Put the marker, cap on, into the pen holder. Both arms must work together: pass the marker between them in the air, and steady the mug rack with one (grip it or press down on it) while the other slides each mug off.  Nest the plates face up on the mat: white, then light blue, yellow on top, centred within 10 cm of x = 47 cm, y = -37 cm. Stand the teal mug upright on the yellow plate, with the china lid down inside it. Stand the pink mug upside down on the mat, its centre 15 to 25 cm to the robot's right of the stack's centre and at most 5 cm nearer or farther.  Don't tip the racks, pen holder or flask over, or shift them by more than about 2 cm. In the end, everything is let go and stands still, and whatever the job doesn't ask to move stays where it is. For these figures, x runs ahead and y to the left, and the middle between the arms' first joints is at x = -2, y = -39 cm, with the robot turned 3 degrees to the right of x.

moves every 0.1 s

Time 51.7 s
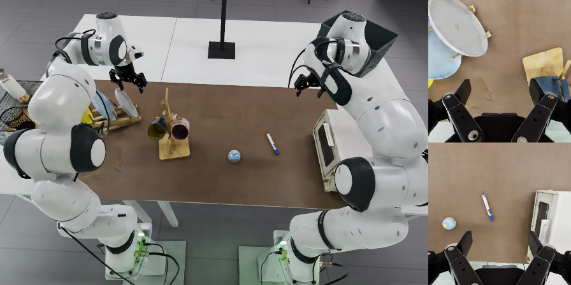C557 R602680425496600504600505498087e600621303 L408693441495600501599505486088e405624321

R497510500500499500500 L508494495501499498500
R494521499500497500500 L516488490502498495500
R487542499500494499490 L532474479504495490486
R481558498500492498490 L546462468505493486486
R477571497499490498485 L556453457506491484479
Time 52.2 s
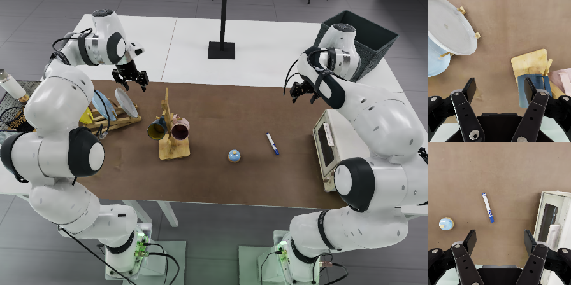C557 R598691425496600503600504501076e600621303 L416687439505600504599495490074e405623316

R476578496499488498493 L560449450507490483489
R477580496500487497487 L563451446507489482482
R478579496500487497492 L564455444507489480491
R479578495500487497487 L565465443508488478485
R479577496500487497493 L566473444509487477493
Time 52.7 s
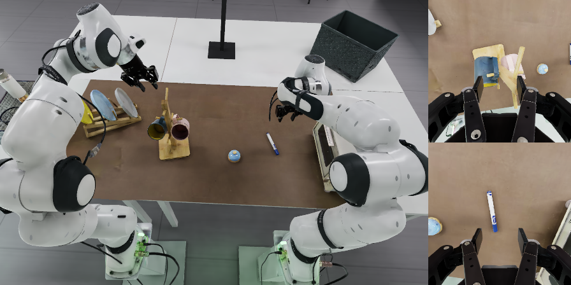C557 R588721424497600500599503515057e598622308 L439668422529595513596471500051e407622294

R479575497501488497488 L567488445510485475491
R480572498501488497493 L568500444511483473500
R483558499501490498492 L565514444511483472500
R487545500501492498500 L560523444511482472500
R494525502501494499500 L544524452509485477500
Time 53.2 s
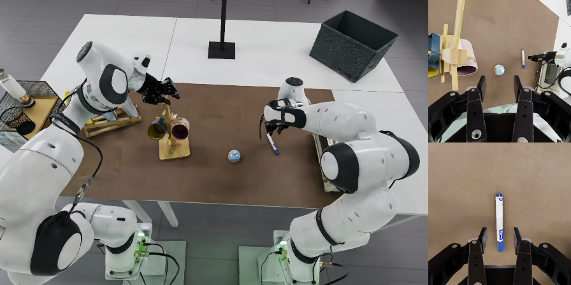C557 R581746423500600498597501525044e597625317 L465668404556578529579439510045e405627269

R498510502501496499500 L531521460508487482500
R500501503502497499500 L514513474505491489500
R501497503502497499500 L506505485503493493500
R500497503502498500500 L502500493502496496500
R500497502 L502497497501497497500
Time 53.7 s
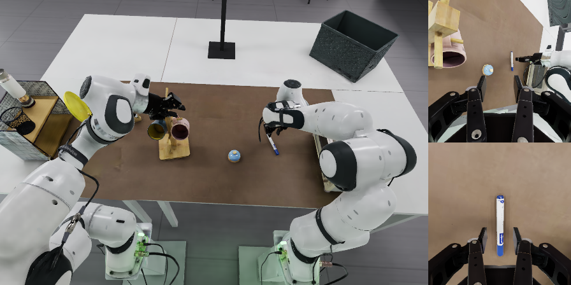C557 R581748423500600499596500527044e596625319 L469673396561570537571431513045e402633255

R500497501 L504497498501498498500
R501498500 L504497498
R501498499 L504498498
R501498499 L503499497
R501498498 L502499498
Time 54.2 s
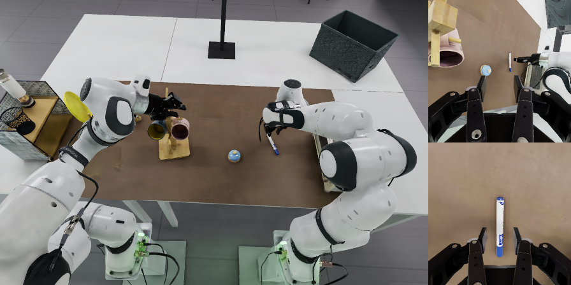C557 R581747424500600500596500528044e596625319 L470672396562568539569429514045e401633255

R501499498
R501500498
hold
hold
hold
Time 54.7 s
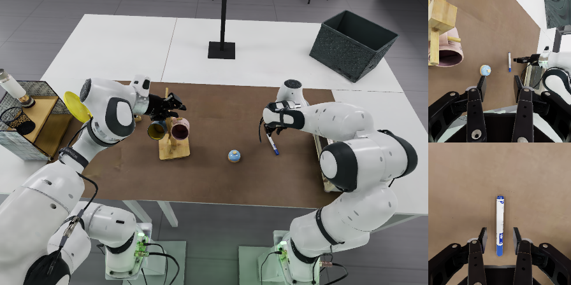C557 R581747423500600500596500528044e596625319 L470672396562568539569429514045e401634254

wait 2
R500512500
R501524500
R501537499
R501547500
R501544502
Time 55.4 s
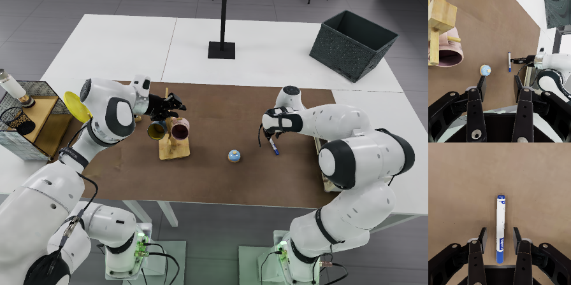C557 R581755422500600501596500528044e596626321 L471672396562568539569429514045e401634254

R501538504
R500524505
R500514506
R500507505
R500504505
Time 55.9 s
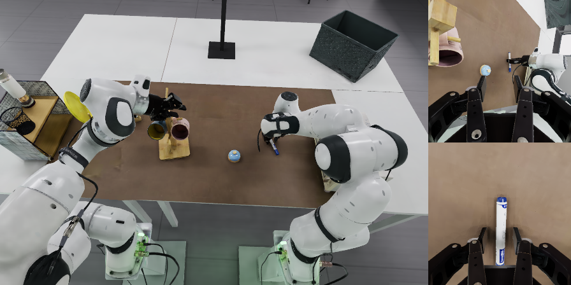C557 R581762421500600500596500529044e596628325 L471672396562568539569429514045e401634254

R500504505
R500504505
R500504505499501499460
R500503505499501499460
R499502505499501499460
R499503503499501500468
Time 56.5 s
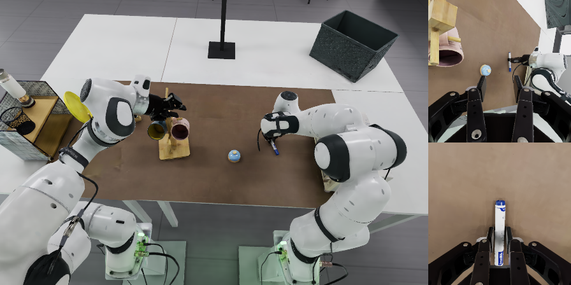C557 R581762423500600501596500529018e596628326 L471672396562568539569429514045e401633254

R500503500499501500477
R500500500500500500500 L500500500
hold
hold
R500500500500500500514
hold
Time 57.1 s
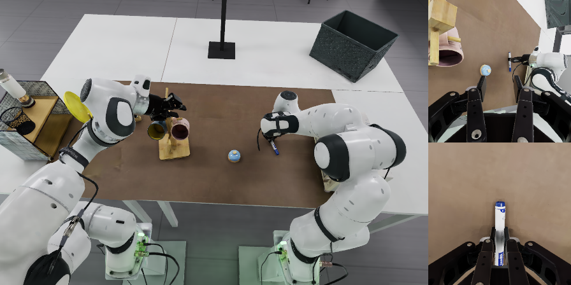C557 R581762423500600501596500529018e596628326 L471672396562568539569429514045e401633254

hold
R500500500500500500493
R499500500500500500486
R499500499500500500488
hold
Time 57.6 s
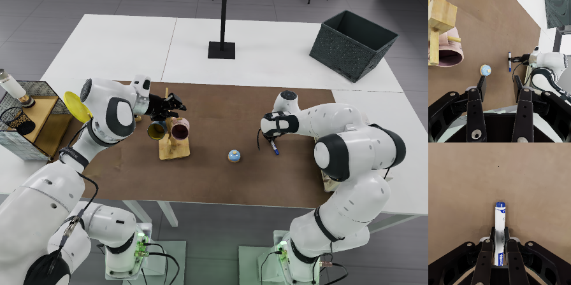C557 R581762424500600501596500529014e596628327 L471672396562568539569429514045e401633254

hold
hold
R500500499500500500485
R500500499500500500485
R500500499500500500486
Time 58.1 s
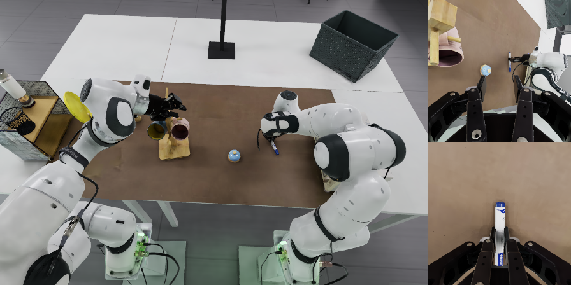C557 R581762424500600501596500529014e596628326 L471672396562568539569429514045e401633254

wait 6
R500487499499502501490
R500474498498504501490
R493454496495510503490
R487436493493515505490
R466427485489524508490
R448427477486531511490
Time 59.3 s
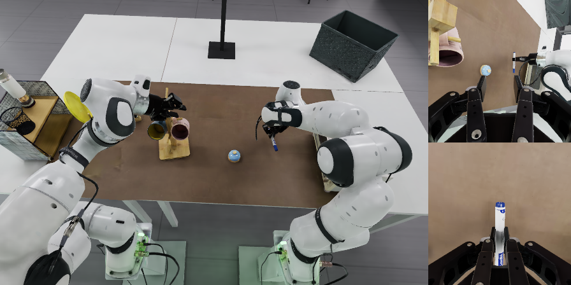C557 R577748422496600494599505511014e596626321 L471672396562568539569429514045e401633254

R431435469483536512490
R422443465481539513490
R419448465480541514490
R419449466479541514490
R419448467479541514490
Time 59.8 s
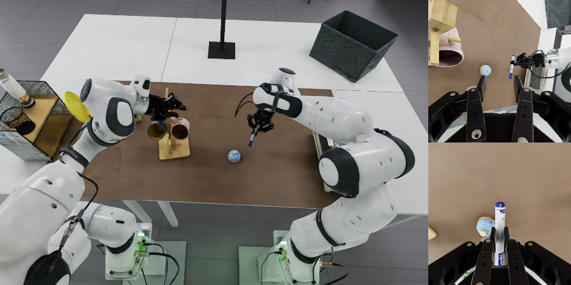C557 R549731412473595481590517459014e594624315 L471672396562568539569429514045e401633254

R420446468479541514490
R419444469480540514490
R419442469480540513490
R420441470480539513490
R421441471481540513490
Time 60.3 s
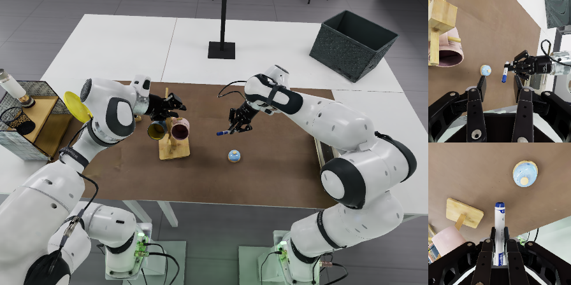C557 R518714404448583480554514417014e592623309 L471672396562568539569429514045e401633254

R423443474482540513490
R425446475483540512490
R440456478486533510490 L508508501
R454464481489526508490 L516517501
R475476488494517506490 L524526502
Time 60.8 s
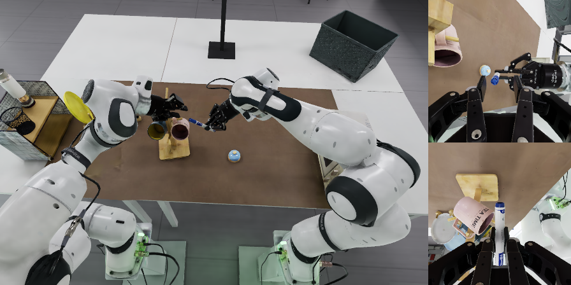C557 R492698397433573491515501401014e591621301 L473674396562568539569429514045e402633255

R490485494497510505490 L529534503
R498490497499506504490 L526531502
R500492498499503503490 L523526502
R500492498500503503490 L515516500
R500491498500502503490 L509509500
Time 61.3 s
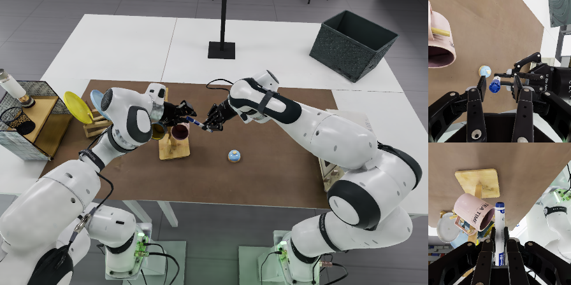C557 R491697397431572493509499400014e592621299 L480683397561569539570430514045e404631259

R501492498 L505504498
R501494498 L504502498
R502497498 L504502497
L504502497
L503502498500501499460
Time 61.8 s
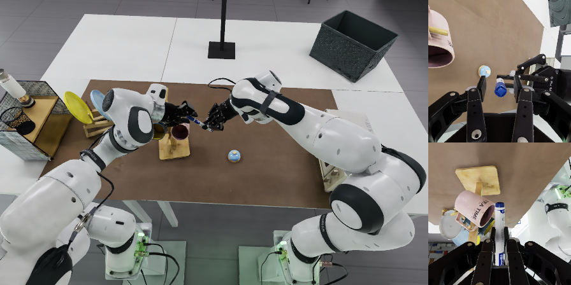C557 R491695396429571494507500400014e592621297 L481683397561569539570430514044e403631259

L501502498499500499460
R498501501 L500501500499500499460
R498501501 L499501500499500499468
R498500501 L499500500500500500478
R499500501 L500500501500500500485
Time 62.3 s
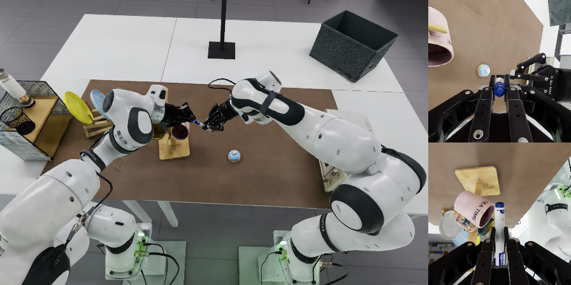C557 R491695396430571494508500400014e592621297 L481683396562568539569429514015e402630260

R499500502 L500500501500500500485
R499500502 L500500501500500500485
hold
hold
hold
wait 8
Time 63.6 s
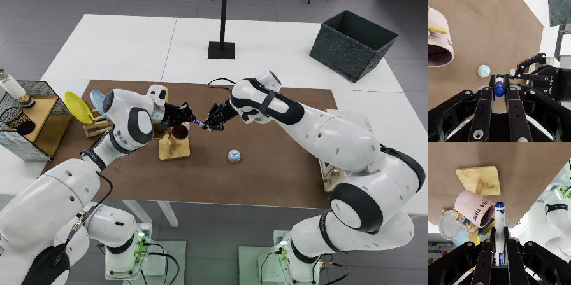C557 R491695396429571494508500400014e592621298 L481684396562568539569429514015e402630260

R500500499500500500528
R500500499500500500528
R500500499500500500527
R500500499499500500519
R500500499499500500510
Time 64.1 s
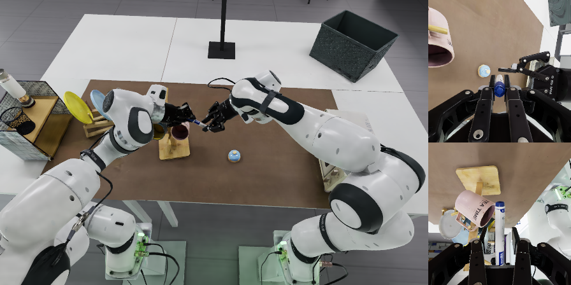C557 R491695397429571494508500400041e592621298 L481684396562568539569429514015e402630260

hold
hold
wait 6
R507493500
R514485501
R530481505504495499500 L488498495500499502490
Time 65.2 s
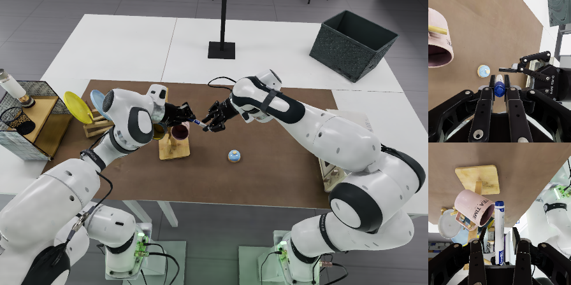C557 R492694397429570493509499400042e592621298 L481683397562568539569429514015e402631259

R544480508508490497500 L477495491499497503490
R558487512516481495500 L453490484499495507490
R566494514522473494500 L430487477499491510490
R570500515526468494500 L413485471498489512490
R570503516527465494500 L405486466498487513490
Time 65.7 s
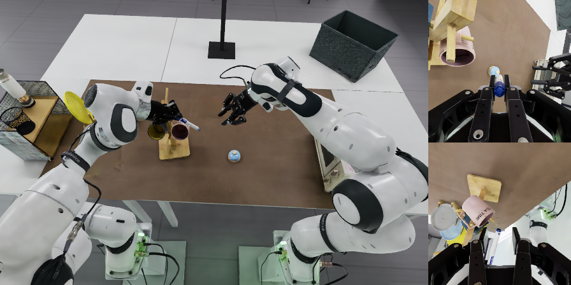C557 R512690402435575490535518408042e595621297 L465678394555573540574435518015e404636251

R571503517528464493500 L402489468498486513490
R572502518528464493500 L402492473498486513490
R574501519528464493500 L402495481498486513490
R575500519527463493500 L403497487497486513490
R578498520527463493500 L404498494497487513490
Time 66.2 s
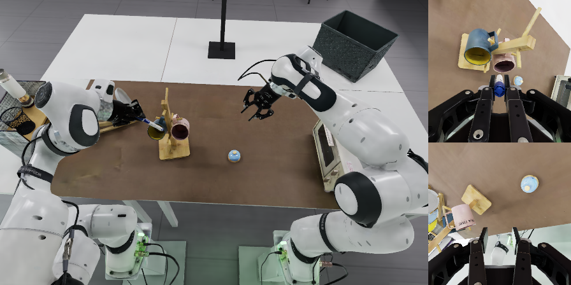C557 R539691409445583490571540442042e598621298 L430673389537580547579446529015e409645240

R579497521527463493500 L405496499497488513490
R578496521527464493500 L405495504497489513490
R577496521526465493500 L405495507496490513490
R563496516522471493500 L405496511495490512490
R550497511517476494500 L405496514495490512490
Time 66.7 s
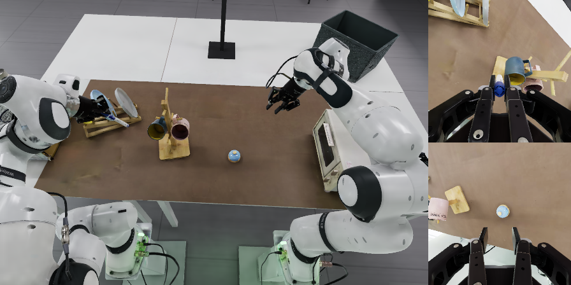C557 R566690416454589497588545487042e600621298 L397670391519584551581457540015e415642245

R530497505511484495500 L404496515495491512490
R516498501507490496500 L403495517495490513490
R508498498504494497500 L402495517495490513490
R506499498503496497500 L401494517496490513490
R506499498502497497500 L401494516496490513490
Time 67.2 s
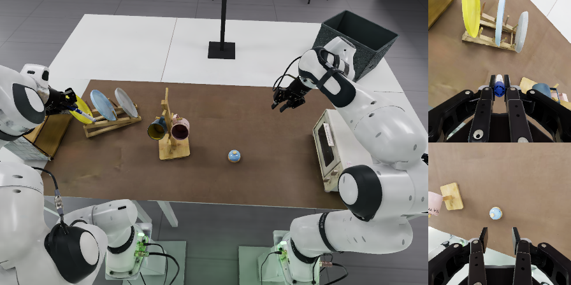C557 R570690417456590499590544498042e601621298 L364669397502587550580469551015e415632258

R506499498502497497500 L400493514496490513490
R504498498502498498500 L400493512496490514490
R502498498 L400492511496490514490
R501498498 L400491509496489514490
R500500498 L400491508496489514490
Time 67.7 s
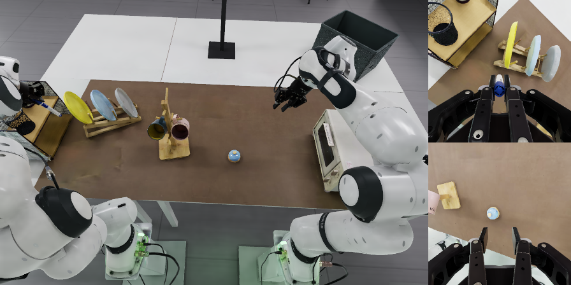C557 R572689417458591499591542501042e601621297 L330666402483586547577481561015e410625274

R500501498 L400491507496489514490
R499502498 L399491506496489514490
R499503498 L401490506496490514490
R500503498 L402490505496490513490
R500502499 L418491504496491511490
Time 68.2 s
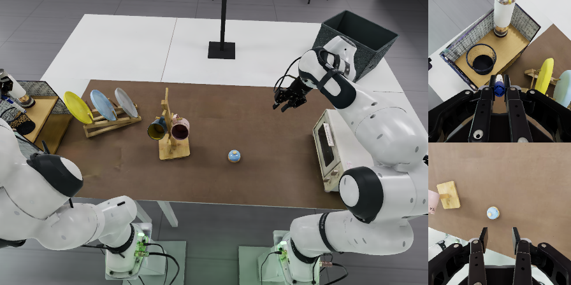C557 R571689417458591499591542501042e601621297 L297664405466584543570493571015e402622290

L433492504496493510490
L456493503497495507490
L474493501498497505490
L485493498498498504490
L489494495499499504490
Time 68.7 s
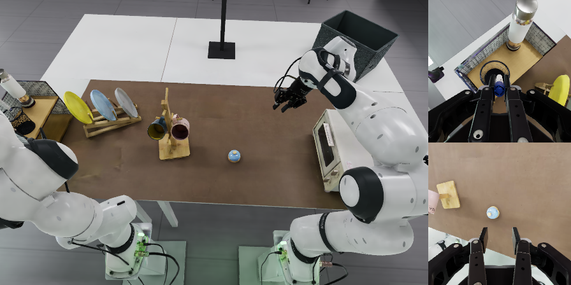C557 R572689416458591499591542501042e601621297 L286663408460583540568497574015e397621299

L491495494499499503490
L492496494499499503490
L493497495499499503490
L496498497
L498499499
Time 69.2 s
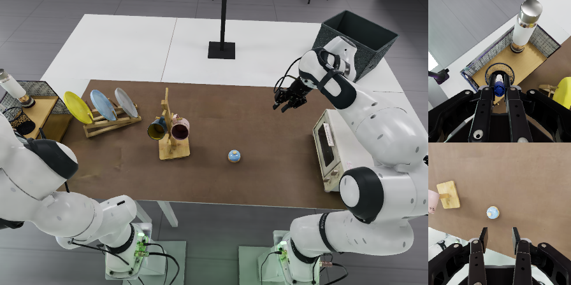C557 R572689416458591499591542501042e601621297 L283662407458582539567500574015e397621299

hold
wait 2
L500513501
L499526501
L498548501
L498565501
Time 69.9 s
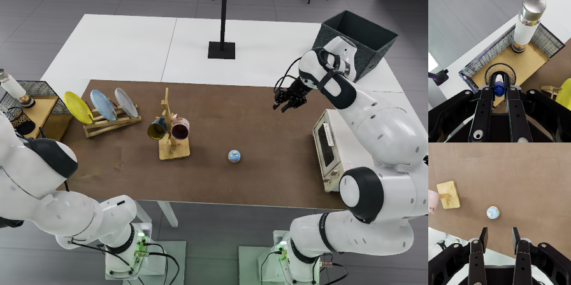C557 R572689416458591499591542501042e601621297 L282669407457582539567501574015e396621300

L499571501
L500571500
L502556499
L504541499
L505522498
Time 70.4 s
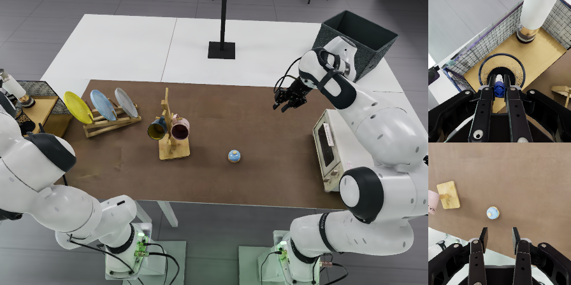C557 R572689417458591499591542501042e601621297 L281690408456582537567502574015e394622304

L505510498
L505503498
L505502498
L505502498502499498521
L505502498502499498521
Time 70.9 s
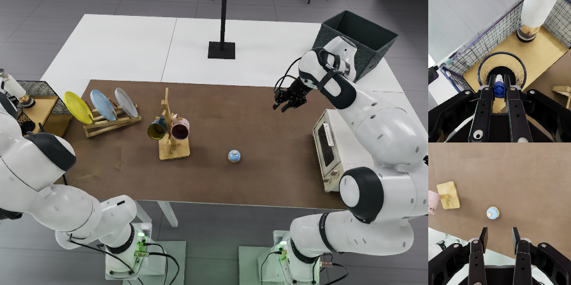C557 R572689417458591499591542501042e601621297 L281692408456582537567502574019e394622304

L505501498502499498521
L505501499501500498512
L507488497
L509476495
L514463494498503501500
